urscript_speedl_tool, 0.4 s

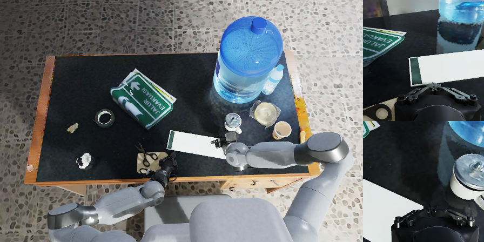R 184 1373 440, -14 85 51, 96 1 26, 0. L -34 1375 368, 30 53 79, 94 -1 -35, 0. Camera 1381, 0 93 36, 100 0 0

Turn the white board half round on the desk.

speedl(in_tool([-0.052, -0.006, -0.031, 0.09, 0.04, -0.17]), a=5) # right
rq_move(255) # right
speedl(in_tool([0.029, -0.028, 0.046, 0.14, 0.00, -0.08]), a=5) # left
rq_move(255) # left
